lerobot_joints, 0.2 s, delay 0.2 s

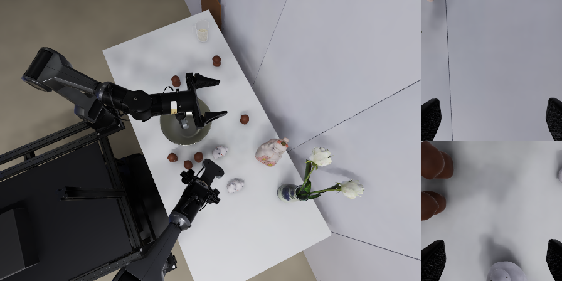R joints 33 94 -57 0 48 5, 263 -120 115, 9 13 -99, 47 -88 -8, 85. L joints -45 89 -74 81 33 92, 408 65 375, 95 -20 -23, 21 98 1, 87. Camera 279 -163 953, 10 21 -97, 91 -41 0
{"right_j1.pos": 33.3, "right_j2.pos": 93.9, "right_j3.pos": -57.4, "right_j4.pos": 0.3, "right_j5.pos": 47.9, "right_j6.pos": 5.4, "right_grip.pos": 85, "left_j1.pos": -44.8, "left_j2.pos": 88.5, "left_j3.pos": -73.6, "left_j4.pos": 81.3, "left_j5.pos": 33.4, "left_j6.pos": 92.1, "left_grip.pos": 88}

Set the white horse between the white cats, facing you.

{"right_j1.pos": 32.7, "right_j2.pos": 81.8, "right_j3.pos": -45.7, "right_j4.pos": -1.0, "right_j5.pos": 49.1, "right_j6.pos": -5.1, "right_grip.pos": 86, "left_j1.pos": -44.8, "left_j2.pos": 88.5, "left_j3.pos": -73.6, "left_j4.pos": 81.3, "left_j5.pos": 33.4, "left_j6.pos": 92.1, "left_grip.pos": 89}
